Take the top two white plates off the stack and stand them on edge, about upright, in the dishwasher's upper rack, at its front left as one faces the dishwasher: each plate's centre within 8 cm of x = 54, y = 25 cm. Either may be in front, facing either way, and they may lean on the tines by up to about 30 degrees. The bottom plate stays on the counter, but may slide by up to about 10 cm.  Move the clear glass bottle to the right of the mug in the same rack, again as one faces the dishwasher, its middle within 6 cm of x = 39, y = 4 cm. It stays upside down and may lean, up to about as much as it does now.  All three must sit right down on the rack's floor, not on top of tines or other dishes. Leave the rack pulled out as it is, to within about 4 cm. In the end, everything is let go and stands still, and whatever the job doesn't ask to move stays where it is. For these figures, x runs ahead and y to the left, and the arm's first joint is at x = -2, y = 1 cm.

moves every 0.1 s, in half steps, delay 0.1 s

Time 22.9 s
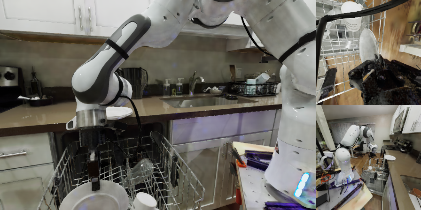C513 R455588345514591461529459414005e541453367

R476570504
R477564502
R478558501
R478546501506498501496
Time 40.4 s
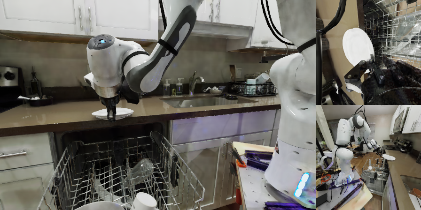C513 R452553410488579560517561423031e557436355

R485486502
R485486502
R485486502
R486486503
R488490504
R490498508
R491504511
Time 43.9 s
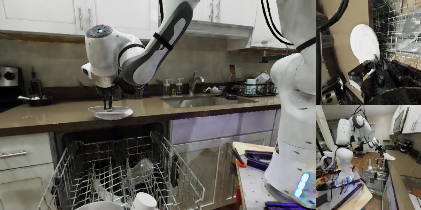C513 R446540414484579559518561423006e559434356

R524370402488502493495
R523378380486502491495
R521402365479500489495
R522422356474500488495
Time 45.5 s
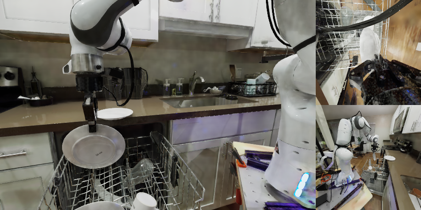C513 R449552361506598480526479406006e554438357

R496528439468494491495
R497526444474494493495
R498516451480494494495
R495508455483496497495
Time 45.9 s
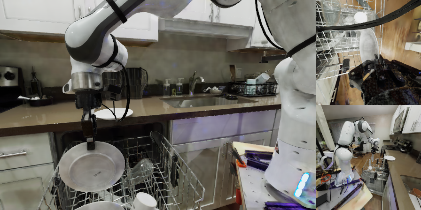C513 R450563355511594469527467409006e548443359

R493494462487496499495
R492482467488498500495
R491470473492498502495
R492462476491498504495
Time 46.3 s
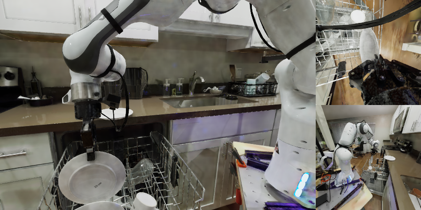C513 R450569353513593466526464411006e545446360

R492458479493498503495
R492456479493498503495
R495458478493498503495
R495458478493498503495
R495458478493498503495
R495458478493498503495
R495458478492498502495
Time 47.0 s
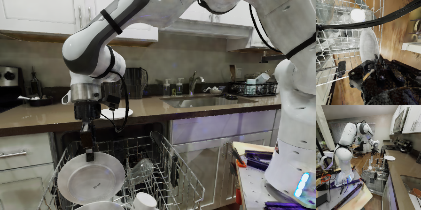C513 R449568353512593466527464411006e545446360

R500460481494498501495
R506468487
R511472490
R513476491
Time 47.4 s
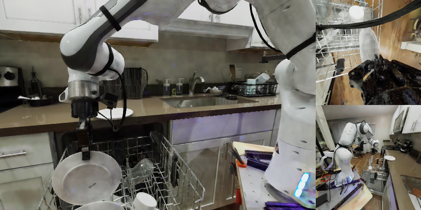C513 R447566351510593464528463411006e545446360

R513476491
R513476491
R513476491
R513476491
R513478494
R510484495
R508492498
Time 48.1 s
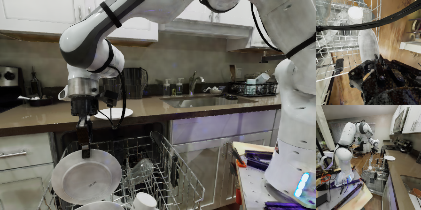C513 R448563351511592464528462412006e546445360

R507498500
R507502500
R507502500
R507502500
R507502500
R506502499
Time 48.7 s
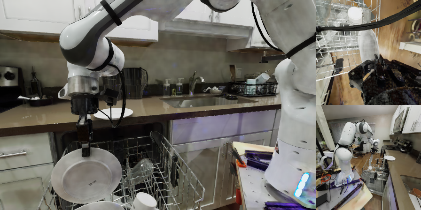C513 R448563351512592463528462412006e546445360

R506502499
R504502500
R504502500
R504502500
R503502499
R503502499
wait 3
R503506499
R503510499
R502522501
R499534502
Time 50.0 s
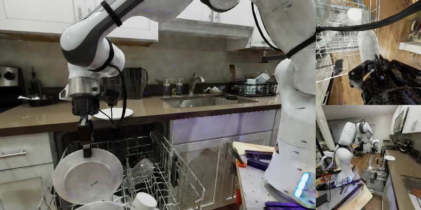C513 R449564350512592463528461412006e546445360

R496548502500498500495
R492562505
R487572506
R484576507
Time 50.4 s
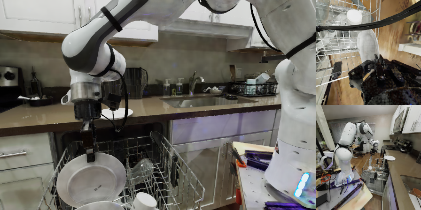C513 R451568350515592463528460413006e545446360

R482572510
R480566513
R478560517
R474554519501500506495
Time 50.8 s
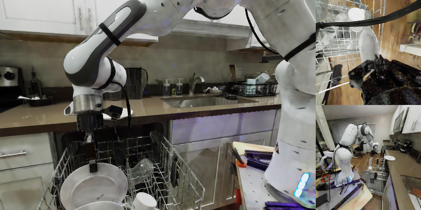C513 R452578352515592463528460413006e542450361

R471554520501500506495
R469556516501500506495
R468560513
R469566509
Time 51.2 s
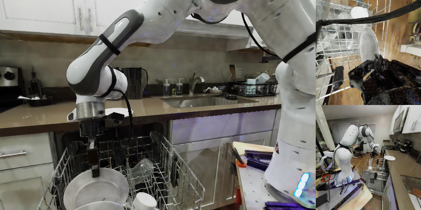C513 R452583354515592463529460413006e540453362

R471568505
R470568502
R471566501
R471562501
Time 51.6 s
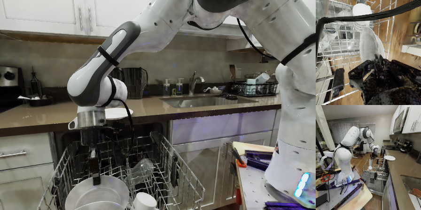C513 R452592354515592463529460413006e536458363

R472554499
R474548500
R474538500
R474532500
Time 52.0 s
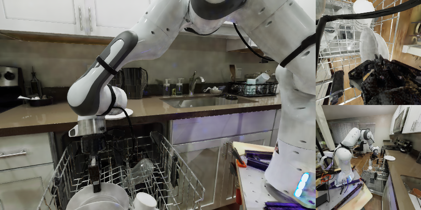C513 R452597354515592463529460413006e535461364

R476526501
R479524503
R479522503
R482522503
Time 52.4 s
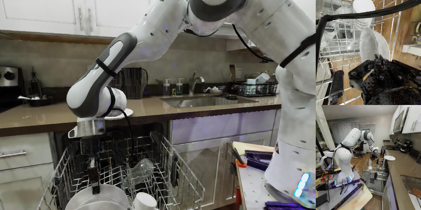C513 R451598354514592463529460413006e534462364

R482522503
R482522503
R482522503
R482522503
R483520504
R489516503
R495512504
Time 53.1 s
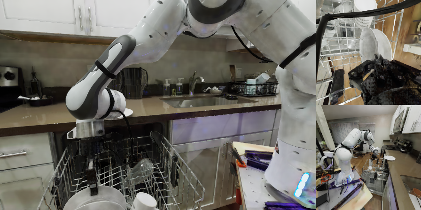C513 R449599354513592463529461413006e533463364

R500508504
R502508504
R502506504
R503506502
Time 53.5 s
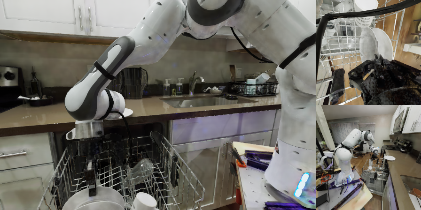C513 R448600354512592463529461413006e533464364

R505506503
R505506503
R505506503
R505506503
R505506503
R505506503
R505506503501500498520
R505506503501500498520
R505504503501500498518
R501500503502500501509
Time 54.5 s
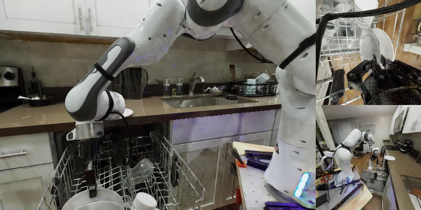C513 R449601354513592463529460413026e533464364

R499496502
R499494502
R499494502
R499494502
R499494502
R499494502
R499494502
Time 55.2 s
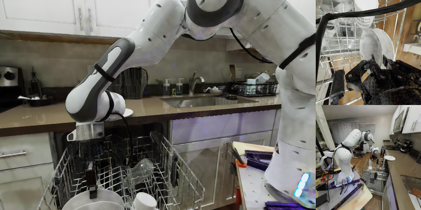C513 R448601354512592463529461413026e532465364

R502490501
R502484501
R502470504
R500456507
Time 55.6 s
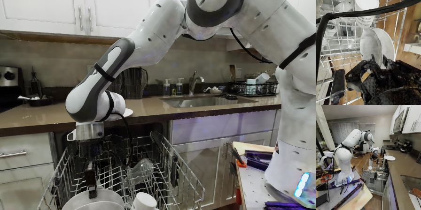C513 R448601354512592463529461413026e533464364

R507436516503502499500
R516422524504504498500
R537412540508510498511
R558408551511518497511
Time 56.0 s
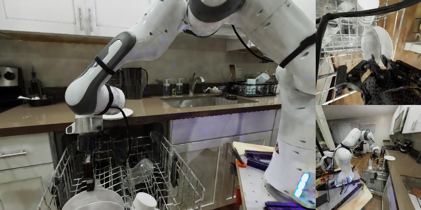C513 R446595357509593464529463412028e535461364

R583410567515528498520
R600416577521534501512
R616432587526542504524
R627444591526546507515
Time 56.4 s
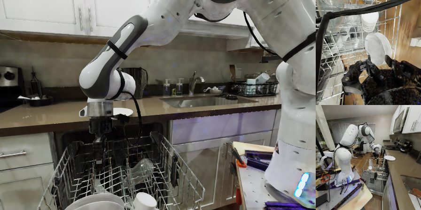C513 R454583370502596472516472405050e545448364

R631464592526548507522
R631478592526548507513
R624498588526546507512
R618512586526544507506
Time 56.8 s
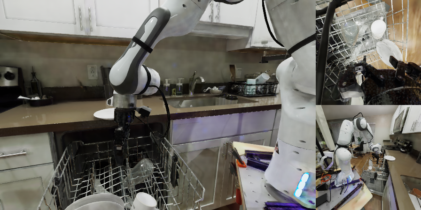C513 R468581385493598484497484401073e554439363

R604526575525540506509
R592534567520536506500
R571538552517530503505
R554538541512524503500
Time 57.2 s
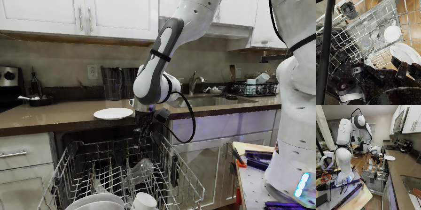C513 R483586399487599498478495403082e558437363

R532538527508518503500
R517540518505514503500
R506532509502510501500
R502526501500508500500
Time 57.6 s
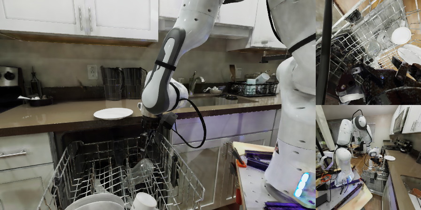C513 R488591404486599505471500404084e556438364

R498516496499506502500
R493508496499506502500
R493504496499506502500
R494502499497506501500
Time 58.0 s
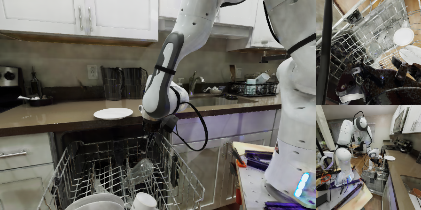C513 R489594404486599505471501404084e554440365

R494502499497506501500
R494502499497506501500
R494502499497506501500
R494502499497506501500
R495502497
R495502497
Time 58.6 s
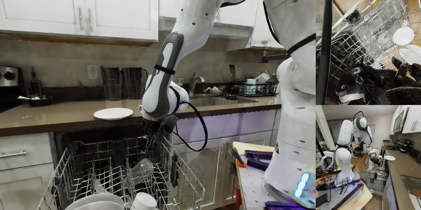C513 R488594404486599505469501405084e554440365

R497502498
hold
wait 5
R501506498
R500510500500498500500
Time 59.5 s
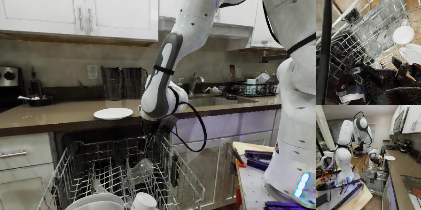C513 R488594404486599505468500405084e553440366

R498524503500496500500
R495536508501492503500
R491548514501490503500
R488558519502488504500
